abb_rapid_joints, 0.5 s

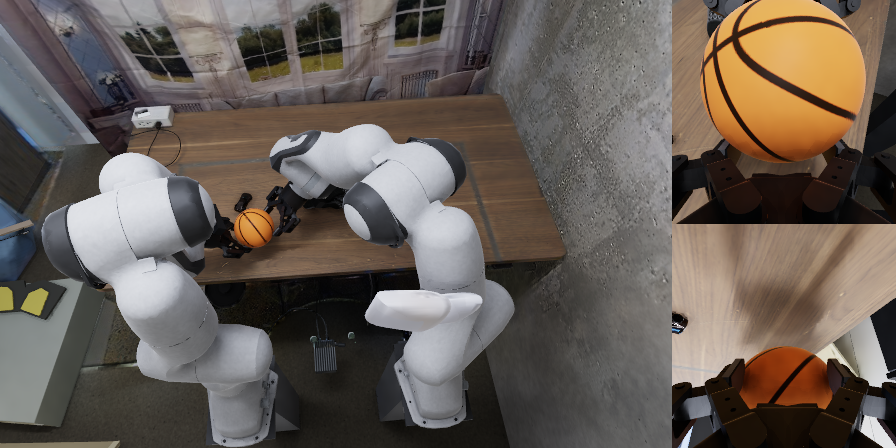R joints 35 25 -3 -121 67 130 2, 428 160 102, -26 65 -71, -92 -38 -1, 72. L joints -7 5 22 -154 -75 134 104, 394 244 81, 25 -63 -73, -92 -38 2, 72. Camera -200 2 1129, 51 -3 -86, -8 -100 -1
T_ROB_R: MoveAbsJ [34.6,24.5,-3.1,-120.7,67.1,129.9,1.6], vmax, fine, tool0;
T_ROB_R: g_MoveTo 72.0;
T_ROB_L: MoveAbsJ [-7.2,5.2,22.4,-154.3,-75.2,133.6,104.0], vmax, fine, tool0;
T_ROB_L: g_MoveTo 72.1;

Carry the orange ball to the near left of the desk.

T_ROB_R: MoveAbsJ [38.0,34.1,-0.4,-108.3,65.0,129.8,6.6], vmax, fine, tool0;
T_ROB_L: MoveAbsJ [-0.1,7.3,28.4,-151.9,-70.5,127.8,107.2], vmax, fine, tool0;
T_ROB_L: g_MoveTo 72.0;
